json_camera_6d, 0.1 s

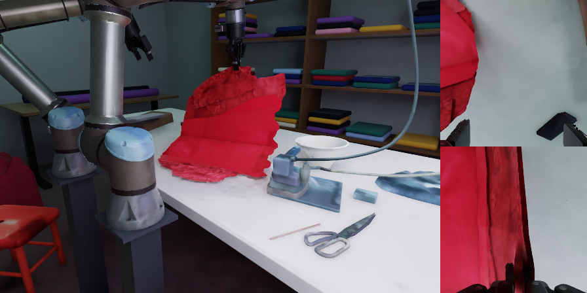R 70 -330 1183, 7 88 47, 51 -43 74, 10. L -333 -388 1276, 31 74 59, -73 -21 65, 88. Camera 411, 0 -96 -29
{"right": {"position": [0.070, -0.330, 1.183], "rotation": [-0.855, -0.195, 0.481, 0.515, -0.435, 0.739], "gripper": 0.010}, "left": {"position": [-0.333, -0.388, 1.276], "rotation": [-0.606, 0.636, -0.479, -0.732, -0.209, 0.648], "gripper": 0.088}}

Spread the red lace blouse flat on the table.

{"right": {"position": [0.075, -0.321, 1.196], "rotation": [-0.854, -0.196, 0.481, 0.516, -0.428, 0.742], "gripper": 0.000}, "left": {"position": [-0.333, -0.388, 1.276], "rotation": [-0.606, 0.636, -0.479, -0.732, -0.209, 0.648], "gripper": 0.088}}
